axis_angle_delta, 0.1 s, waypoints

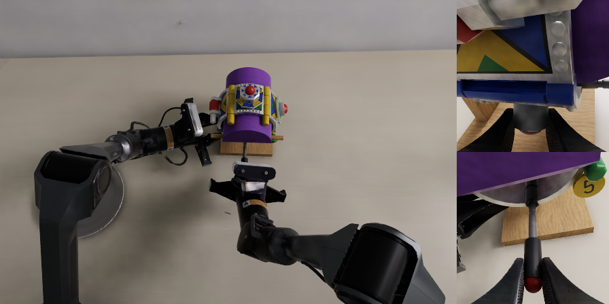R 337 -13 74, 83 10 -55, -5 -96 -26, 15. L 457 34 65, 34 -90 -26, -93 -28 -25, 26. Camera 10 -1 872, 43 3 -90, 1 -100 -3

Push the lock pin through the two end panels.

right position: 0.2 -0.2 -0.4; rotation: 0.08 -0.98 -0.19 2.1; gripper: 0.0
left position: 0.1 0.0 0.1; rotation: -0.17 0.48 -0.86 0.8; gripper: 2.4
